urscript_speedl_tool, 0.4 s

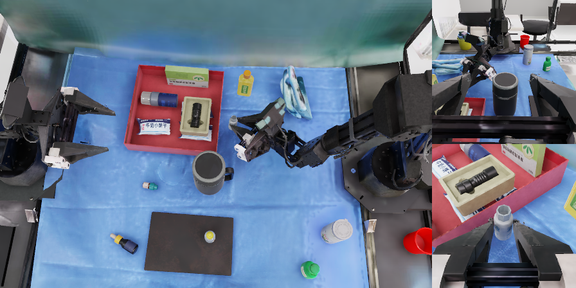R 63 875 389, -72 40 57, 65 7 76, 20. L -207 641 269, 100 6 -6, -6 1 -100, 69. Camera 942, 1 94 35, 100 -1 0

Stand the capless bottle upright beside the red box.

speedl(in_tool([-0.048, 0.000, 0.012, 0.00, 0.10, -0.08]), a=5) # right
rq_move(253) # right
speedl(in_tool([0.000, 0.000, 0.000, 0.00, 0.00, 0.00]), a=5) # left
rq_move(2) # left
